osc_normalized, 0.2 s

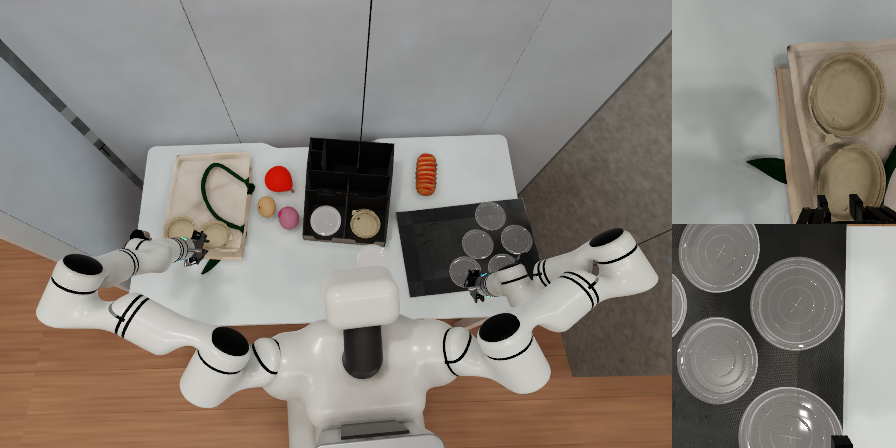R 198 -337 47, 17 2 -99, -98 -10 -17, 2. L 332 404 120, 34 -7 -94, 92 -19 34, 23. Camera -40 37 1278, 34 0 -94, -4 -100 -1

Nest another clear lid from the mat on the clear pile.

[0.040, 0.099, 0.115, 0.002, -0.019, -0.015, 1.00, 0.000, 0.000, 0.000, 0.000, 0.000, 0.000, 0.27]
